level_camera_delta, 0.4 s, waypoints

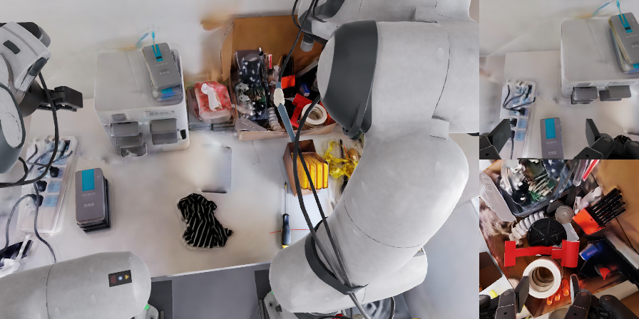R 275 755 677, -13 99 4, 35 0 94, 53. L -321 557 401, -4 89 45, 99 -1 11, 89. Camera 934, 6 88 48, 100 -7 0

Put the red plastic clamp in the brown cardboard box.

R499497495500501500499 L500500500500500500501
